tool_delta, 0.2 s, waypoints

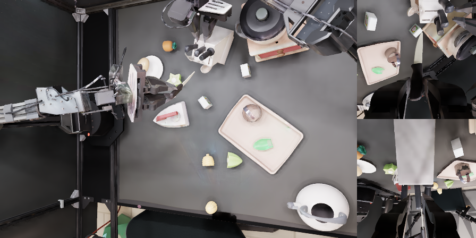R -268 751 217, -28 67 -69, 92 -1 -39, 19. L -317 665 65, 64 75 17, 38 -50 78, 17. Camera 915, -41 91 -1, 91 41 0

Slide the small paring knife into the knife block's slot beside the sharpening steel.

R500500500500500500499 L497514495497495494483
